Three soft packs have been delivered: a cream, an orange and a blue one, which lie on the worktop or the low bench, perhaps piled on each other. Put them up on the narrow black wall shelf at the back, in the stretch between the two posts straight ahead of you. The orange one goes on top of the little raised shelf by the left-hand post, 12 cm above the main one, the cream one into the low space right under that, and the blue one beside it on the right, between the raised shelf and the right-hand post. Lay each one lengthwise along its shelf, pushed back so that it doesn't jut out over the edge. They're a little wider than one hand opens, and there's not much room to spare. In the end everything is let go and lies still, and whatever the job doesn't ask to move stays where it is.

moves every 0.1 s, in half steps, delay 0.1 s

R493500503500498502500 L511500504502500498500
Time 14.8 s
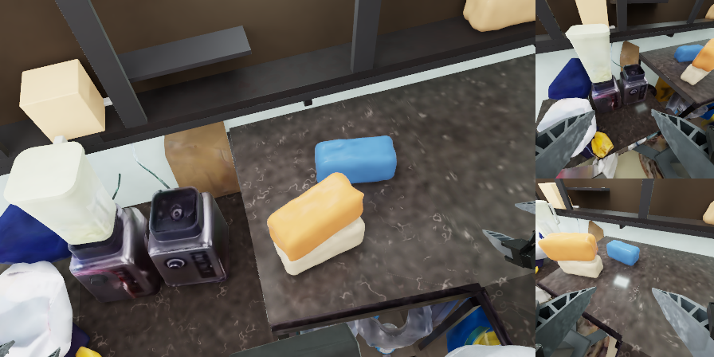C554 R584664342454555570583499556082e602639221 L388667293512560579599501484083e423625177

R489500504 L523500508
R473500511499490506500 L549500521507504495500
R460500517500486508500 L570502529510508492500
R442500526500480512500 L593508546514510488500
R429498529499476514500 L607512559517510485500
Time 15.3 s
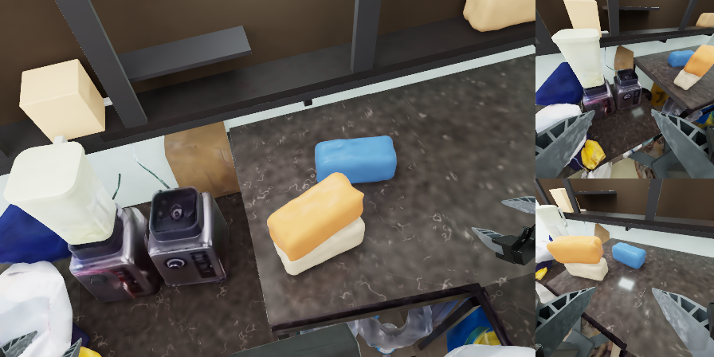C554 R577664345445552565577504563082e606639227 L401668299517554582598498481083e422628178

R422498534499474514500 L613522572519514483500
R420500536499472516500 L609528580519516483500
R424500535499474516500 L611536580517514483500
R429500531499474514500 L613538580517514485500
R436500529500478512500 L623534572515514487500
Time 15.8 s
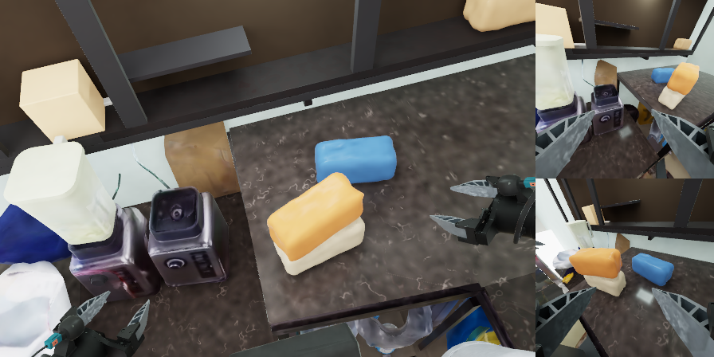C554 R558664353425544550561514578082e614639243 L426675319531536588595489471083e410635188

R440500527498480510500 L628532565515514487500
R444500526498480510500 L636520554512514488500
R446502526500480510500 L638516546510512490500
R448502525500482510500 L644500537512514490500
R448502525498482510500 L646496526512516492500
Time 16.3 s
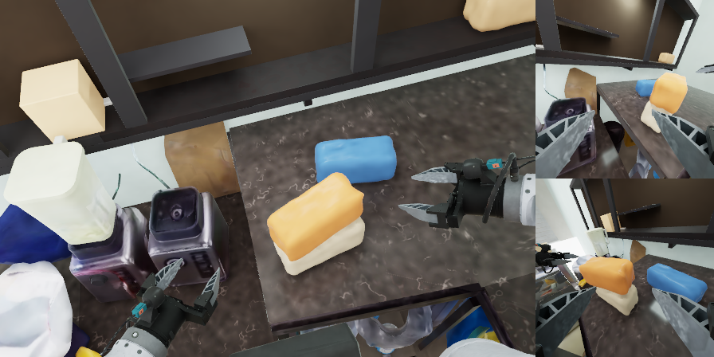C554 R545664359414536537545520587082e618636260 L456680332541522589591483462083e393643210

R447506521499482508500 L644480525514512492500e558672527
R446510516499482508500 L660460528517510485500e589696523
R453512510499486506500 L638448522516510483500e582648530
R460512505499490504500 L594458510510506488500
R472510499 L550478503505502495500
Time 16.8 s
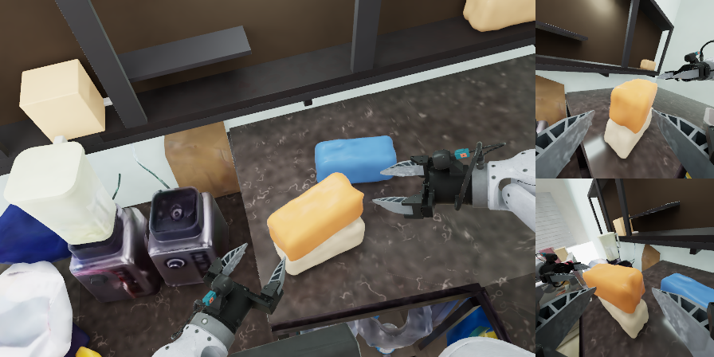C554 R533665363408529525533523592082e618630274 L485675336548511587587483454083e401668220

R482512497 L531488500
R491508496 L514494501
R494504497 L506496499
hold
hold
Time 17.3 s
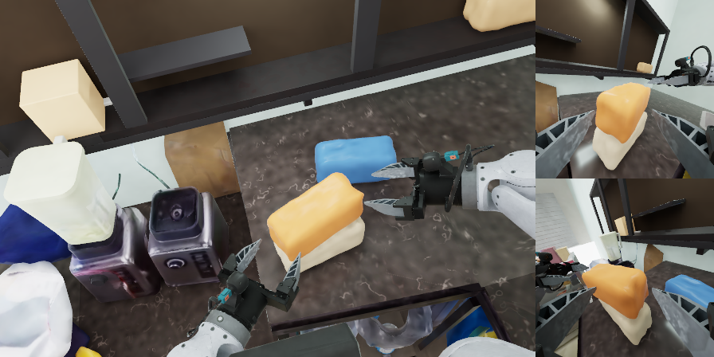C554 R531667362408529525532523592082e618629277 L489674336549510587587481454083e406673222

hold
R496508499 L502502500
R494514501 L504506501500496500500
R487528504 L507512503500490500500
R482538507 L511518506498488502500
R479548504498496500500 L515526507498490502500
R477550504 L517528509498490500500
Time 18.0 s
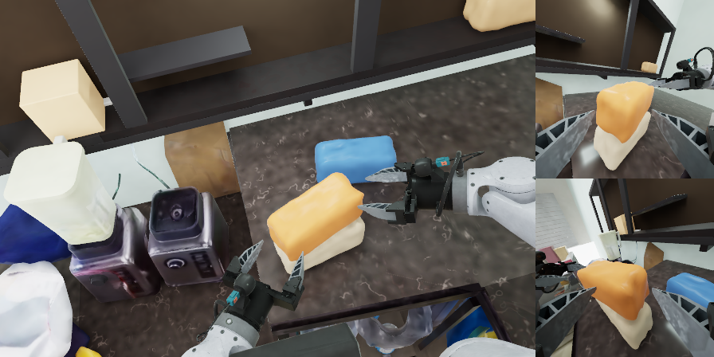C554 R527673363407528524531523592082e617627282 L490677338542511590590483460083e410677222

R478544500 L518526512498492500500
R477534494 L520518512498494500500
R478518490 L520510514
R478510486 L520506514
R482504486 L518502514
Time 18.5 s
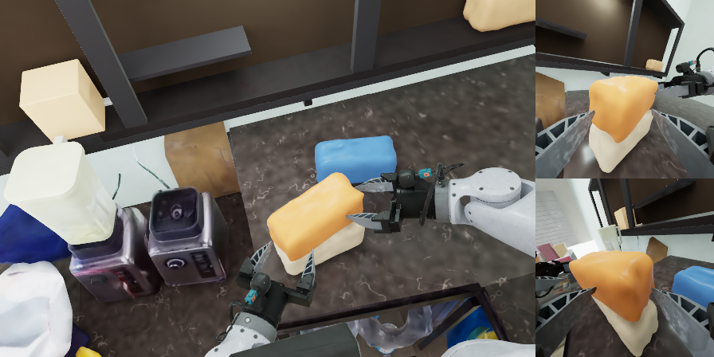C554 R522680362407529524531524592082e615624288 L495680341538512592592483465083e417682224

R486502487 L516502511
R488502488 L511502506
R490500486 L510502502
R490500486 L508502500
R492500486 L506502499
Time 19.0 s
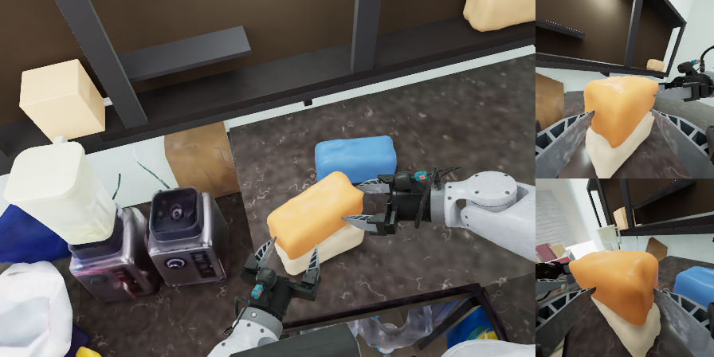C554 R521680363408529526533523592083e616624288 L496681342536512592592483466083e419684226

R492500488 L507500497
R492500488 L507500497
R492500488 L506502499
R492500488 L506502499
R492500488 L507500497
R492500488 L507500497
R492500488 L507502497
R492500488 L507502497
R492500488 L507500497
R492500488 L507500497
R492500488 L507502497
R490498488 L506500499
R488496488 L508498500
R485490491 L504490503
R483482495 L501484506
R475470501 L493470515
R470460507502498502500 L488460520
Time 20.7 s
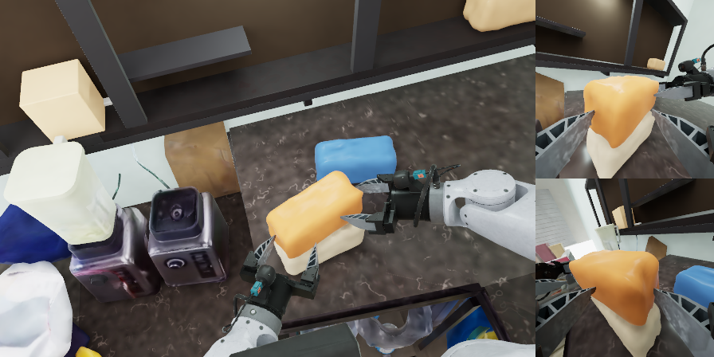C554 R521679363408530526533524591083e615624288 L495680343536514592593483466083e419684227

R463452513 L481450527
R458450518 L476448532
R453448524502498500500 L470446539
R450450525 L470446541502500498500
R448448525502498502500 L467446543e511510537
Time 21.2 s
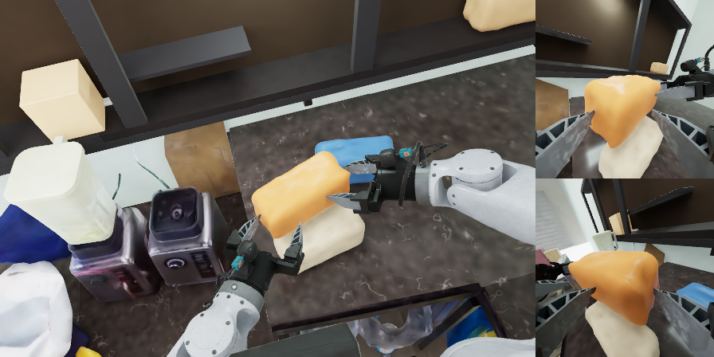C554 R513669371409530529536524590083e613621294 L487670352536514592593483466083e418685234

R448450525 L467446543504500501500
R448452525502498500500 L469448545
R448452525 L469448545502500498500
R448450525502498500500 L469448545502498498500
R447450524 L469448545
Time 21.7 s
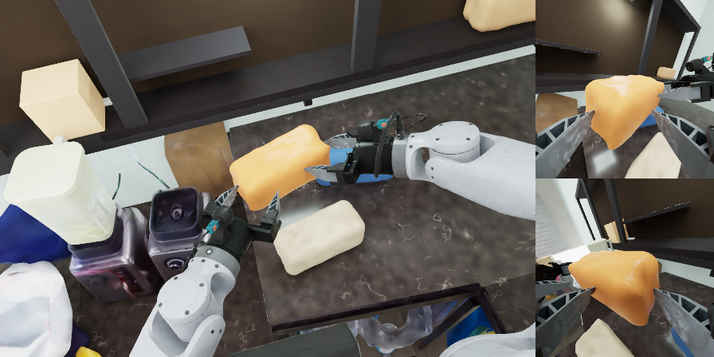C554 R504660380410530531539524589083e608616302 L478661362534515593594485468083e419686243

R447450524502498500500 L469448543
R447450524 L469448543502500498500
R447450524502498500500 L469450543
R445450524 L471450543502500498500
R445450524502498502500 L471450543
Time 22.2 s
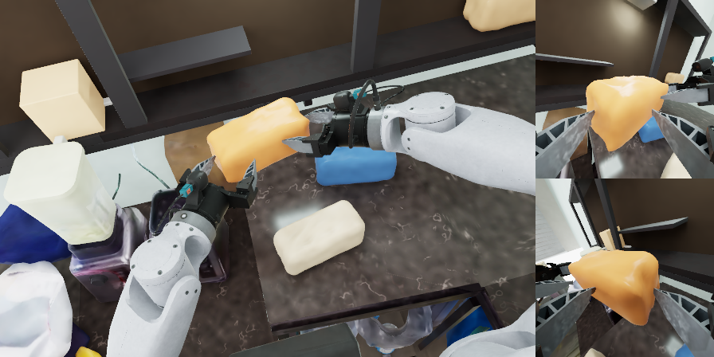C554 R494649390411530534542524587083e601610311 L467649375531515594595485471083e418683256

R446450526502498502500 L471448543500502500500e475468554
R447450524502498500500 L472450541e470462553
R445450524502498500500 L472450541502500500500
R445452524502498500500 L472454541
R447450524502500502500 L472452541502500500500e472456541
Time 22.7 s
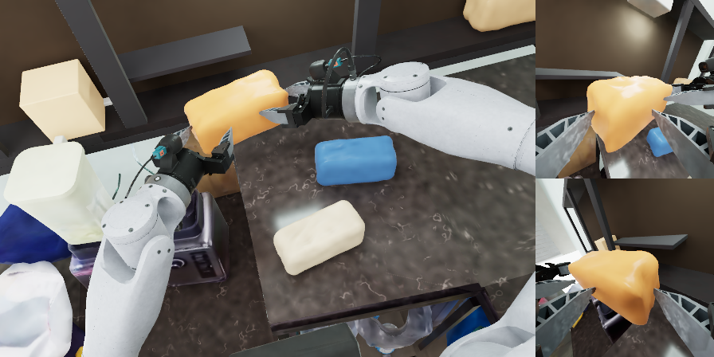C554 R484638400412530537545524586083e592606318 L458639386529516594595486473083e413676268

R447450524 L472452541e466448540
R444450526502498502500 L472452541
R444450526502498500500 L472452541500502500500
R445452524502500500500 L472454541
R447452524 L474454540500500500500e476446532
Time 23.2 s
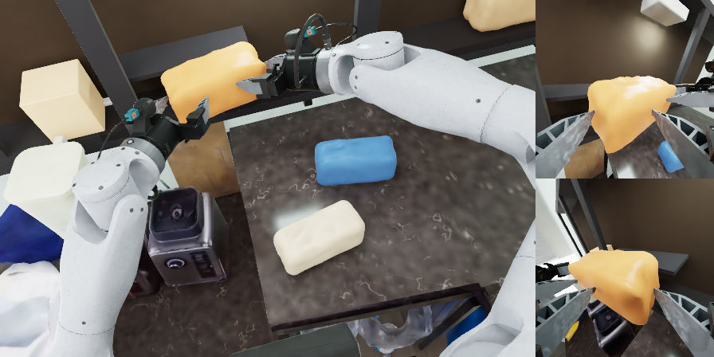C554 R475628409414530541548524585083e581602324 L447629397527517595596487475083e408666277

R449454523 L478456539e472444527
R454460516502498502500 L482462531
R459466511 L487468526
R469476502 L497478516
R474480497 L502482509e485474503
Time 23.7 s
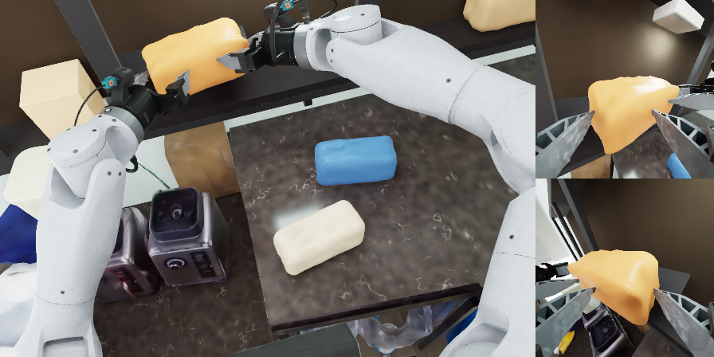C554 R468621416415530542550523584083e573600328 L441622404526517595596487476083e404657282

R481486492 L509490504e486480499
R482490488 L510492500
R484492487 L513494498
R486492487 L513494498
R486490487 L513494496
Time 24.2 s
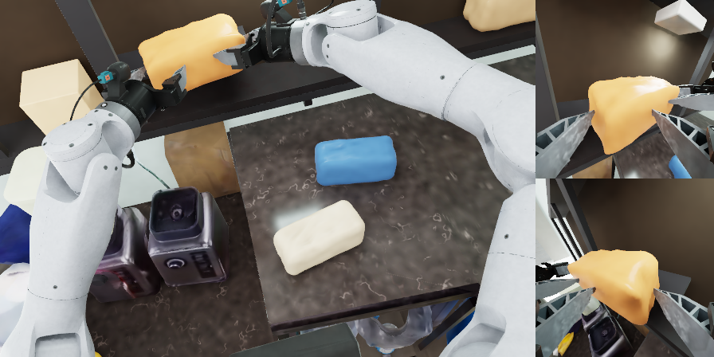C554 R467620417414530542549523584083e570600329 L440621405526517595596487476083e403654283

R486490487 L513494496
R486490487 L513494496
R486492489 L513494498
R488492490 L513494498
R488492488 L513496498
R488494488 L515496497
R488494488 L515496497
R488494488 L513496496
R488494488 L513496496
R488494490 L514496499
R488494490 L515496497
R488494490 L515496497
R487494495 L513498505
R486494501 L512498510
R483496515 L512500525
R479498525 L511500537
R475500534500498502500 L508502546
R472500540 L507502550e511470529
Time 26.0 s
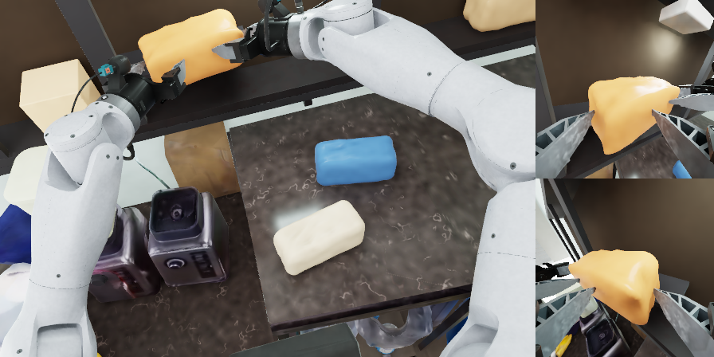C554 R466621422414530542549523584083e565602331 L439622411526517595596487476083e404651286

R473498538 L507500550e511470529
R471498535 L506498546
R472500527 L509500536
R474504521 L511502530
R480508510 L514506521
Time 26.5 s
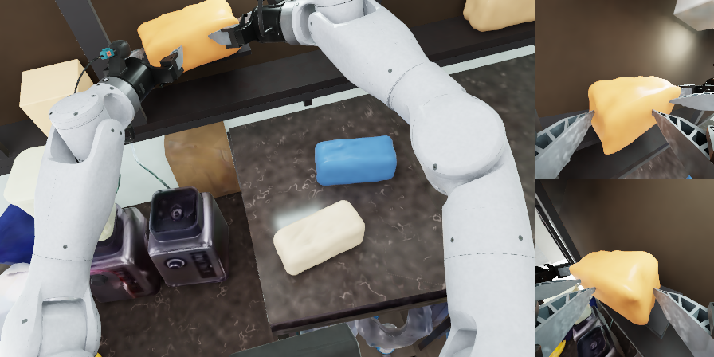C554 R463621434414529542549523584083e549607334 L436623423526517595596487476083e406646291

R481510503 L516506513
R488510498 L514506503
R491510494 L513506498
R499508496 L507508493
R505506497 L500508490
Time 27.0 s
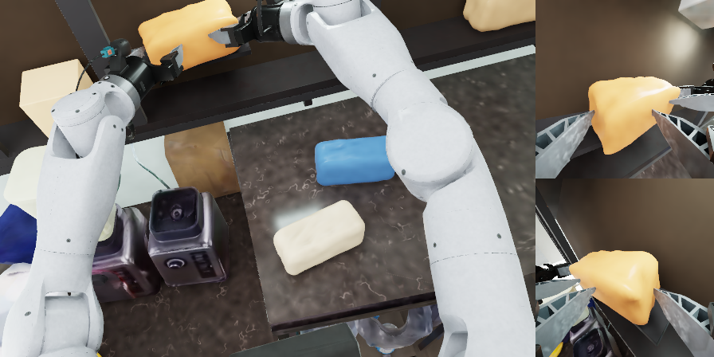C554 R463623435414529542549523584083e545610335 L436624424526516595596487476083e407645292

R513506496500500500492 L495508485500502500492
R522506494500500498492 L490508480500502500492
R531504488498500500482 L489508471500500500481
R535504486500502500484 L490508468498500500485
R538504483500502500475 L492510466498500500476
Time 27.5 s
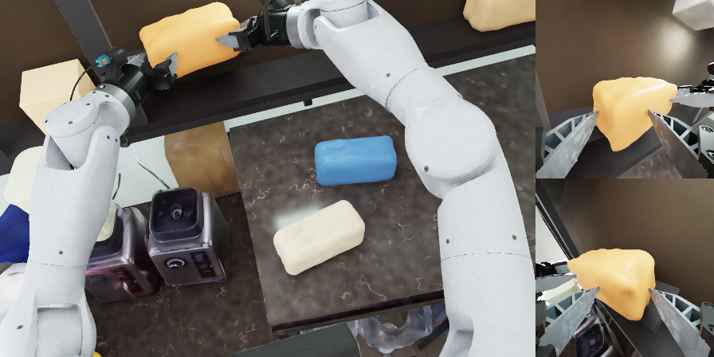C554 R467625433414529541548523584064e552608334 L435625418528516595596487474064e404648288

R538504483500504498482 L490510466498498500482e490522476
R527506489503510496476 L493512474494496499476
R514508490503514496484 L497512485492492499484
R496510491503518494479 L504514501488490498479
R485514493504524491486 L513518508486490497486
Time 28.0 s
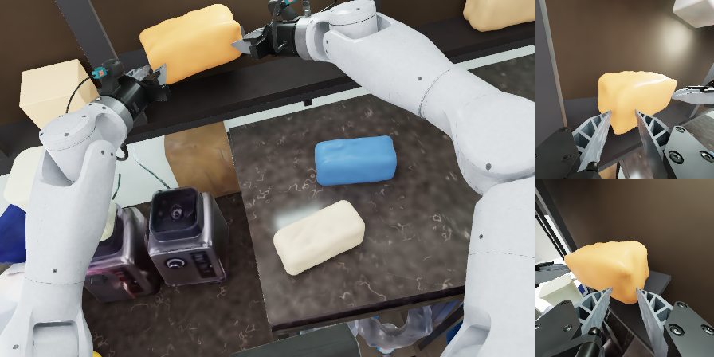C554 R471627430419531550557520579029e563605332 L433627413523521595597485480029e404650286

R473516491504522491482 L519518516484490497482
R464518485501518492485 L523522519482492497485
R461516489499514496486 L526520525486498497486e513474527
R468510498500512498495 L513516529489498502492e506464523
R489502516500510500500 L481504535493494507500
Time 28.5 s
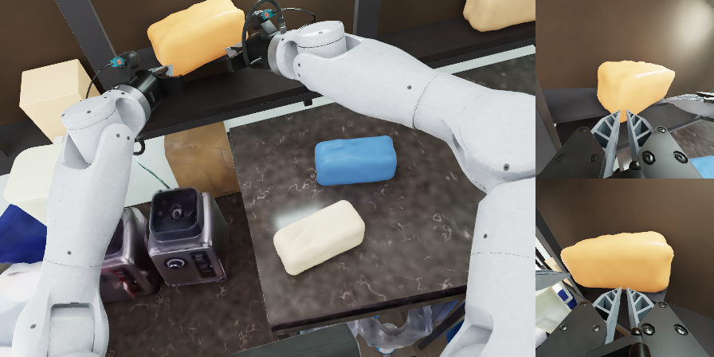C554 R465630429431534563571516569006e563603332 L438631418519531593597481487007e408648292

R490506519497504504500 L480502539495496505500
R493502525 L484502540497498506500
R495504526499502504500 L485502538497500506500
R496502522 L486500530
R500504520500504502500 L487500524
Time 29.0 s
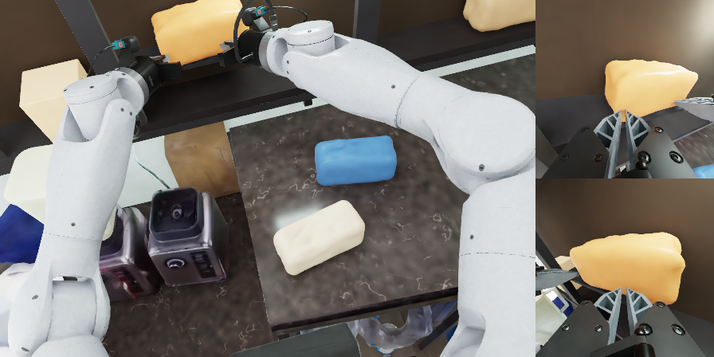C554 R461631434431532564571519567005e558605333 L434631427516535592598486488005e411640297

R505502517 L491502515
R508502514 L492504509
R510502512 L493502505
R510502510 L493502503
R510502510 L494502501
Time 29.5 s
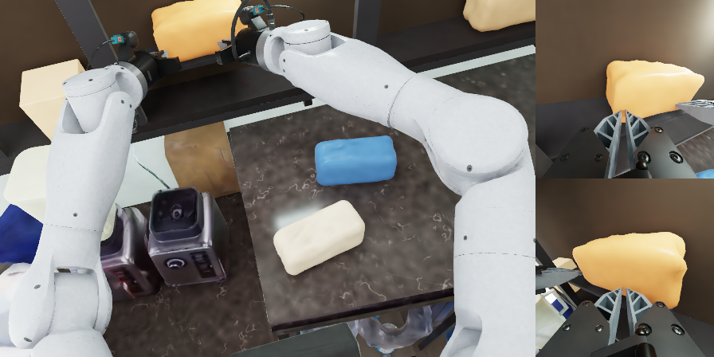C554 R460631435431532565572519567004e556606334 L434631429516535592598486488005e412638299

R511502508 L494502501
R511502508 L494502501
R509502508 L496502501
R509502508 L496502501
R511502508
R511502508
R511502508
R511502508
R511502508
R511502508
R513502505 L500500498
R516502503 L501500494
R525498497 L504500491
R534496494 L505500487
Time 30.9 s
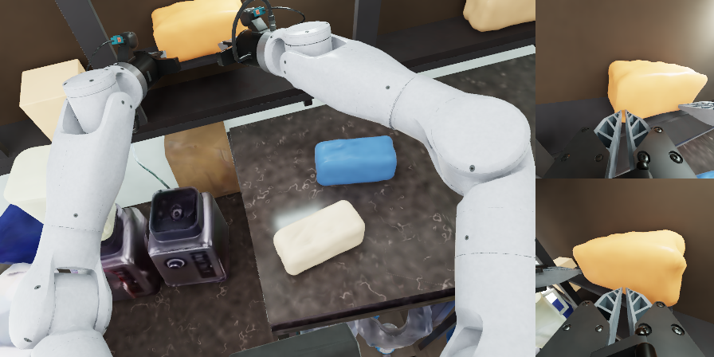C554 R461631434431532565572520567004e558606333 L433631429515535592598486489004e412639298

R549492497 L507500487
R562494504502502500500 L504500489
R577494513504502501500 L505500493
R584496520 L503500494
R576494531504504501500 L505500497
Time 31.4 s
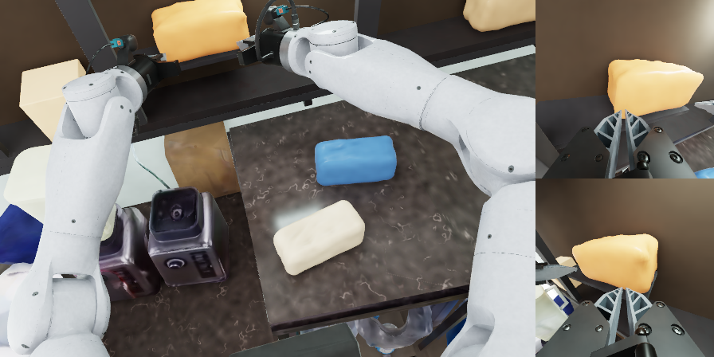C554 R474630434430531565571519567004e566606332 L433631427515535592598486489004e411640297

R563496534506504501500
R539498544
R521504553502502498500
R498504555504502499500
R486506550
